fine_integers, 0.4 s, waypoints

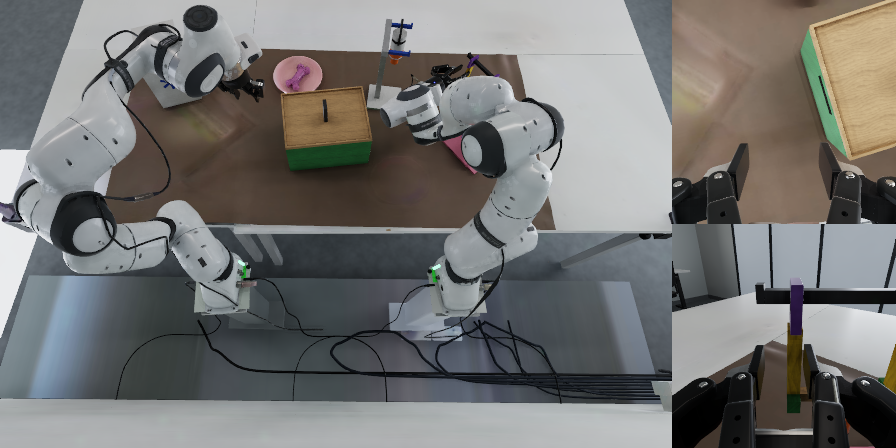R 630 -419 213, 59 -81 -2, -81 -59 0, 34. L 426 280 315, 23 -5 -97, -18 -98 0, 58. Camera -310 20 1193, 36 -1 -93, 1 -100 1
62967,-41941,21270,16737,-8522,16476,3356,42585,28019,31504,30804,-2794,3724,5801

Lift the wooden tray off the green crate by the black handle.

55606,-37949,25903,20677,-10856,12716,3386,42564,28032,31513,30789,-2791,3712,5764
